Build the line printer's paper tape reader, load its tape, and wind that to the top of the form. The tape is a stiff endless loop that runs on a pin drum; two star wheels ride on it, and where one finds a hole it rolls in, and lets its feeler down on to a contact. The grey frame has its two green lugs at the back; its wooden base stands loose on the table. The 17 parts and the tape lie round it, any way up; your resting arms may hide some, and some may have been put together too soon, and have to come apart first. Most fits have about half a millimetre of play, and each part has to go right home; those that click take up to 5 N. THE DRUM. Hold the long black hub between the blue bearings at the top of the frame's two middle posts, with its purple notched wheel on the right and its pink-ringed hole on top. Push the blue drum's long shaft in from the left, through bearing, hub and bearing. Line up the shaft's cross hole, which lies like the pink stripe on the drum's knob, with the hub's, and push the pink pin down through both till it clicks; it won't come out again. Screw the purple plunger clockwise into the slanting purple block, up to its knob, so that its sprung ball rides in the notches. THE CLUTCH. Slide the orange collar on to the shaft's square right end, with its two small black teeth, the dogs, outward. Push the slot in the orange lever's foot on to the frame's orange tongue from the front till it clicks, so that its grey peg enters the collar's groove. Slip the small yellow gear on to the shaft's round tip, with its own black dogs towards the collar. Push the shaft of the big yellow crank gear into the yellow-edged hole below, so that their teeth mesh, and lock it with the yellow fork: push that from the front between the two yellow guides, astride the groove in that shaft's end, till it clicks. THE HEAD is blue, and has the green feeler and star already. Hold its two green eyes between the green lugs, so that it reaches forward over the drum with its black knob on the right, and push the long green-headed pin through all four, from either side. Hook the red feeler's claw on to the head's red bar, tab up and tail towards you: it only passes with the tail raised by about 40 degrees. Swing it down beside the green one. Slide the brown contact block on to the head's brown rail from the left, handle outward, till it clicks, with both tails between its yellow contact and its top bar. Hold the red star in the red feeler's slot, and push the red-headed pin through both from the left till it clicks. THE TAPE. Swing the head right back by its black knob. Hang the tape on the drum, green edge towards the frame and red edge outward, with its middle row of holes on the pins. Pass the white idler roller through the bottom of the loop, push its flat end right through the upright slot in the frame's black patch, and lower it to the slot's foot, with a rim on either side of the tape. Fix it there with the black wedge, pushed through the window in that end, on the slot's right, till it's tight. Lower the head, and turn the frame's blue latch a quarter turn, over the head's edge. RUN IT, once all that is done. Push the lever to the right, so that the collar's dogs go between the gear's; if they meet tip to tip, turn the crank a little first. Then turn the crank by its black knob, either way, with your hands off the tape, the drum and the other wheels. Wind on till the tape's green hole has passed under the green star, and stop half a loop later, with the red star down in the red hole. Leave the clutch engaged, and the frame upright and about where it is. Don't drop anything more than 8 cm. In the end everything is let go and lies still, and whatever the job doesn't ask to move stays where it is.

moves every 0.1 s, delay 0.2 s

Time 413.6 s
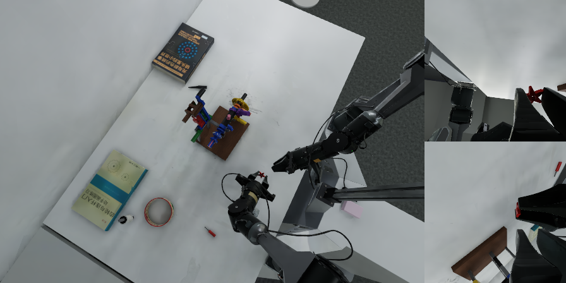C575 R555692274432571481450437441019 L546704270548567557417514554026

L505491501502501497490
L504493501502501498490
L503495501
L501497501
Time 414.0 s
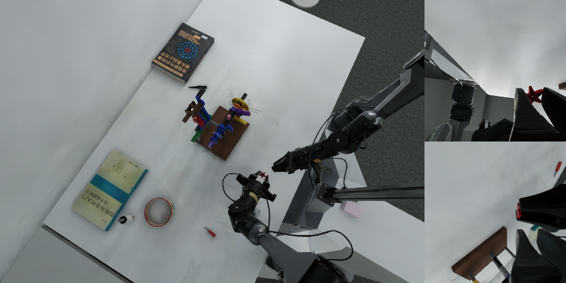C575 R555692274432571481450437441019 L547702270550565557418515555026

hold
hold
hold
R494506498498500500500
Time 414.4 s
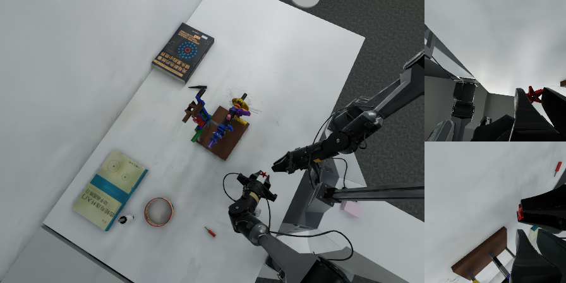C575 R555692274433571480450436441019 L547702270550565558418515555026

R490511497497500499500
R490510497497500499500
R490509499
R490508500
R490508500
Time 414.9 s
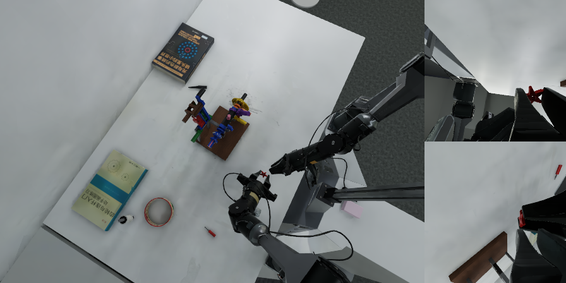C575 R552696272434571478450435442019 L547702270550564558418515555026

R491507500
R493505501499501500500
R493505501
R493505501
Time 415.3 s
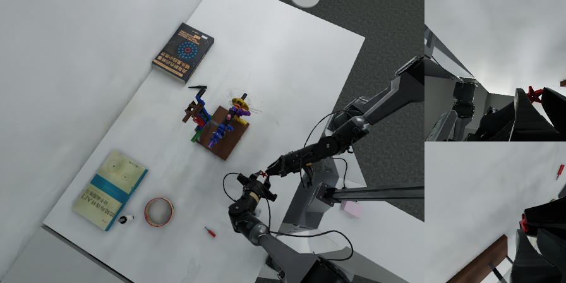C575 R550698271434571477450435442019 L547702270550564558418515555026

R492506501
R494504502
R496502502
R498500502500501500481
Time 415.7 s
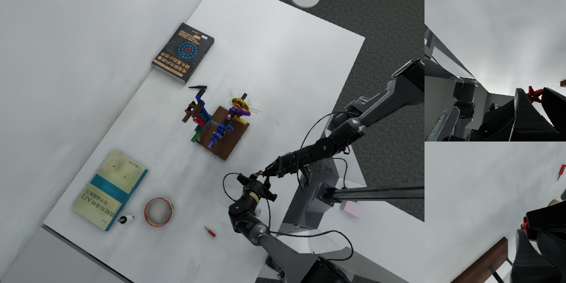C575 R548700271434571477450435443019 L547702270550564558418515555026

R498500503500501500481
R498500503500501500493
R499499502
R499499502
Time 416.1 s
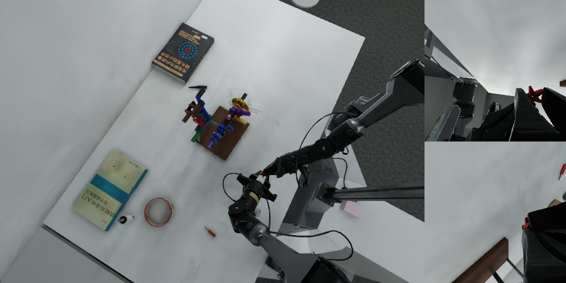C575 R548700271434571477450435443003 L547702270550564558417515554026

R499499502
R499499502
R499499502
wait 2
L500500499500500500515
L500500499500500500515
L500500500500500500511
hold
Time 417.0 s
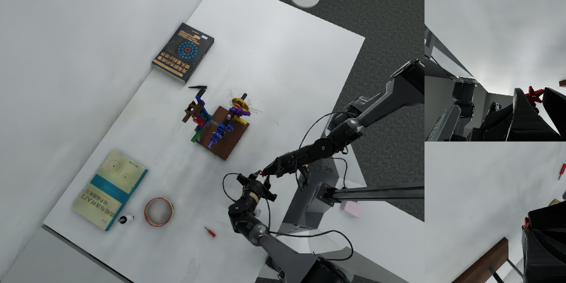C575 R548700271434571477450435443003 L547702270550564558417515554039

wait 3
L498498498
L496495496
L494491492
L492488488
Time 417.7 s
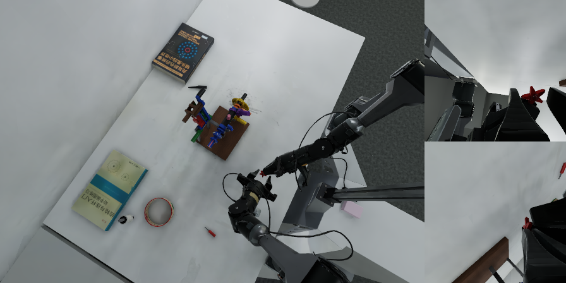C575 R548700271434571477450435443003 L547701270549564559417515554039

L491487487
L490486486
L493491490
L497495494
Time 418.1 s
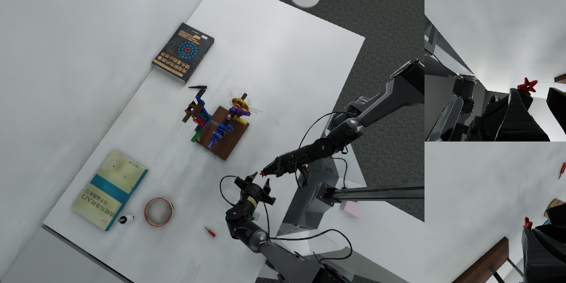C575 R548700271434571477450435443003 L544697266549564559417515553039

L499499497
hold
hold
hold
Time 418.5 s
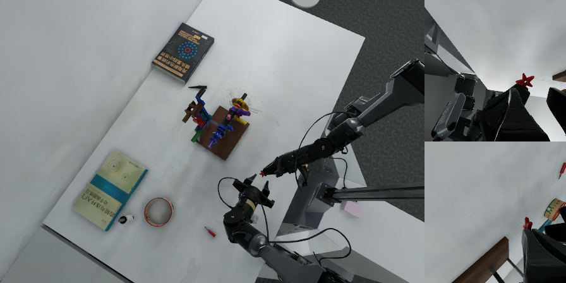C575 R548700271434571477450435443003 L543696265550564559417515554039

hold
hold
hold
hold
L494495495
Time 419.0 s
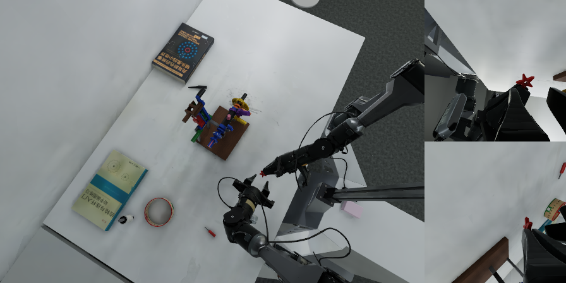C575 R548700271434571477450435443003 L543696265550564558417515554039

L488490489499499501500
L478492481496492502500
L472497474492485502500
L465505468489475502500
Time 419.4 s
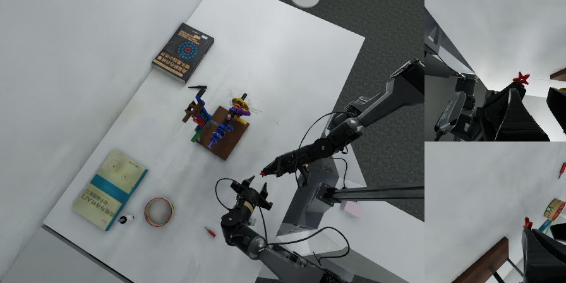C575 R548700271434571477450435443003 L538694261546566559415515550039

L462510463486469502500
L460515458485463503500
L458517454485460504500
L460518450486458504500
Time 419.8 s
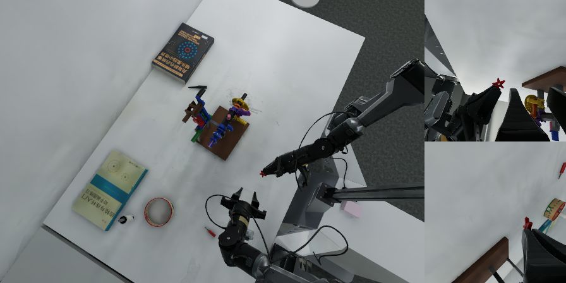C575 R548700271434571477450435443003 L527695251527574562404517522039

L462517448487458504500
L466516446488458504495
L468514444489457504495
L472513445491459505500
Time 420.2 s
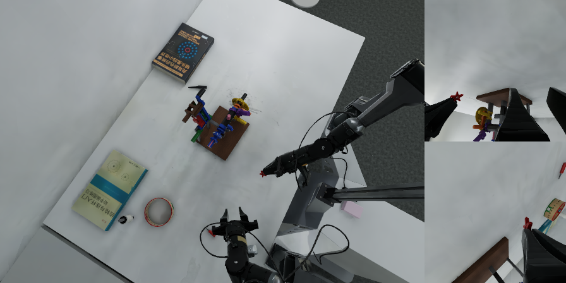C575 R548700271434571477450435443003 L515699234497583556404513475038

L475512447492461505500
L479514456493467505500
L481516463495472505500
L485519477496482504500
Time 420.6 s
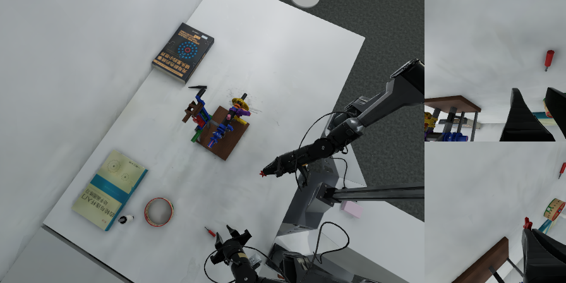C575 R548700271434571477450435443003 L506703217471587540425506434035

L489520489497489502500
L493515496498495501500
L496510498
L499506499
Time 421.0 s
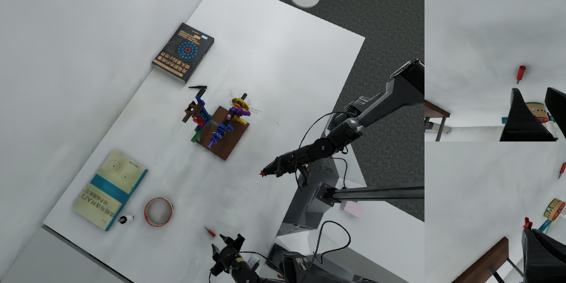C575 R548700271434571477450435443003 L503708213464587534434502425035

L500505499
L500504499
L500504499
L500504500
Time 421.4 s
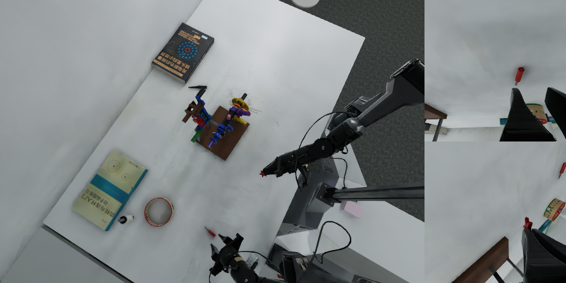C575 R548700271434571477450435443003 L503708213463587534434502424035

L500502500
hold
hold
hold
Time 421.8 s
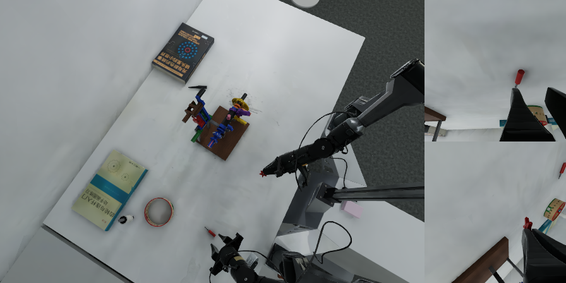C575 R548700271434571477450435443003 L503709213463587533435501424035

L498506502
L495511505
L494516507501501500500
L493516507
L495511505
